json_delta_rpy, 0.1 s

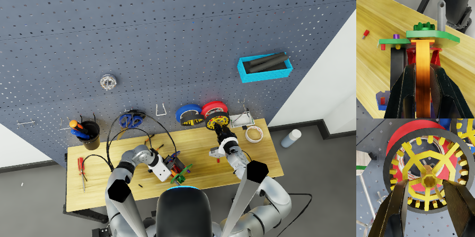R 402 -172 223, 91 20 -36, 5 82 57, 36. L 262 26 109, -18 -61 -77, -60 69 -41, 13. Camera 6 17 1128, 43 -3 -90, -4 -100 1

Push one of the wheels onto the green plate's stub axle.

{"right": {"position": {"x": 0.4, "y": -0.1, "z": -0.3}, "rotation": {"roll": 0.0, "pitch": 0.2, "yaw": 0.1}, "grip": 0.05}, "left": {"grip": 0.00}}
